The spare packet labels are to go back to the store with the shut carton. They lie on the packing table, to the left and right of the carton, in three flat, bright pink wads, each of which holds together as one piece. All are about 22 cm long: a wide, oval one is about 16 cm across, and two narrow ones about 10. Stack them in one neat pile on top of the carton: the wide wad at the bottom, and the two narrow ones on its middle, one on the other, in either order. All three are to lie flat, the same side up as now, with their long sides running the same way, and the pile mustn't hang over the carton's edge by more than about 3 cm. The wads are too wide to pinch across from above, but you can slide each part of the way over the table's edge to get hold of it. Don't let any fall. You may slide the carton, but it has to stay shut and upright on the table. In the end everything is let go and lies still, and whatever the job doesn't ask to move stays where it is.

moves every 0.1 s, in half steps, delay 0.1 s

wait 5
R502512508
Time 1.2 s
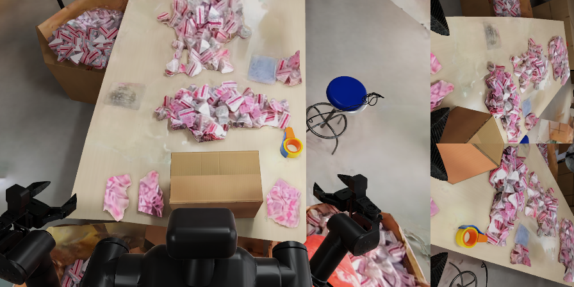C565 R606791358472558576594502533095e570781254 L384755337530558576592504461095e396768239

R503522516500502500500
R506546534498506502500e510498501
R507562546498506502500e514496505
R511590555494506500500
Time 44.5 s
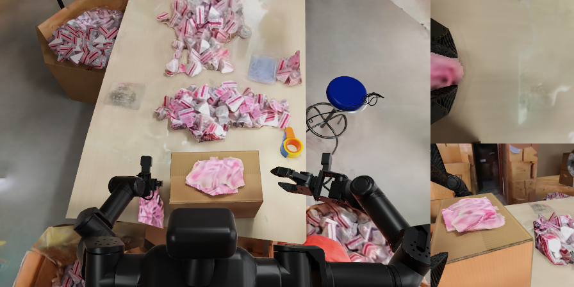C565 R553790356418547533544588482094e625716271 L428888379500594535600501498041e408772297

L506504438
L503502452
L499500474
L499500490
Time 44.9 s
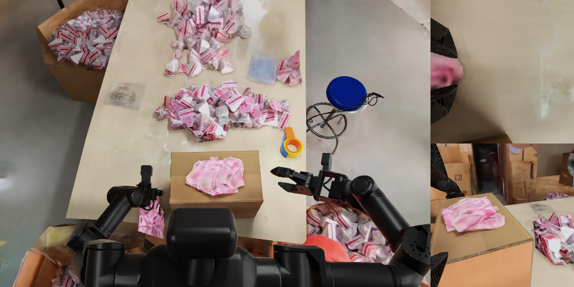C565 R553790356418547533544588482094e625716271 L430888369501594535600500498041e404774288

hold
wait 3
L498490502500498498500
L498480506
L498460498507488490500
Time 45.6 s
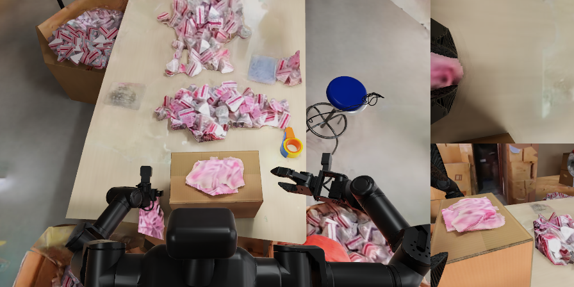C565 R553790356418547533544588482094e625716271 L429887369501594534600499498041e402774285

L501446488513478481500
L495446452522466469505
L498446426526458459505
L496466388527452453512
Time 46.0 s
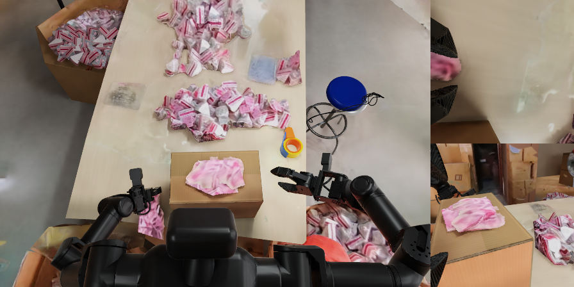C565 R553790356418547533544588482094e625716271 L430875367510587548597480516043e396772270

L497474378527450451510e519480313
L498488366525450451512e554480321
L495490372527448451508
L493500375527446453506
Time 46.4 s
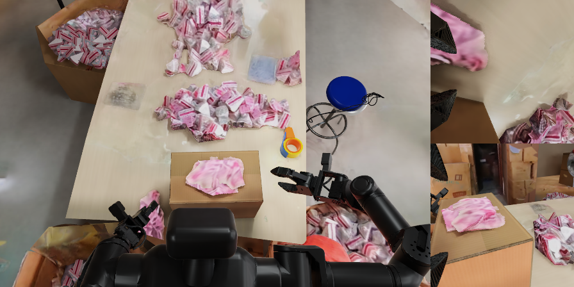C565 R553790356418547533544588482094e625716271 L431867347518568572573442537055e400769237

L493508375525446453500
L495518380525448451500
L493522385527448453500
L493530405522454459500
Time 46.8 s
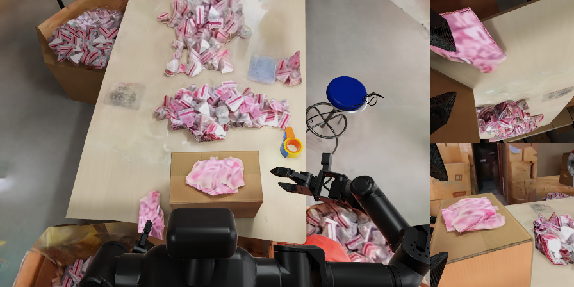C565 R553790356418547533544588482094e625716271 L430866325508544589531414540059e418767219

L496534424520460463500
L496528460515472475500
L501526480509482484500e502522528
L498510496504490492500e487514519
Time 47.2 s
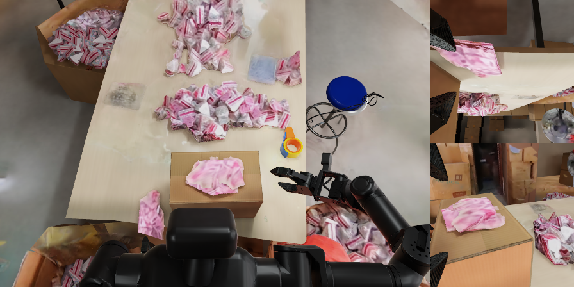C565 R553790356418547533544588482094e625716271 L429872312493532595500405532059e430770219

L510506501
L506500502
hold
hold
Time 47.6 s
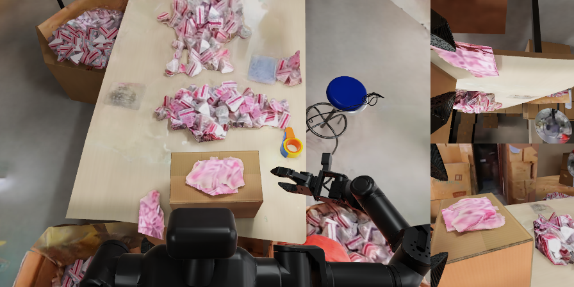C565 R553790356418547533544588482094e625716271 L430873311491531595497405531059e429771222

L502510500
L502520500
L502540500
L504556502e500540566
L503554514e500540572
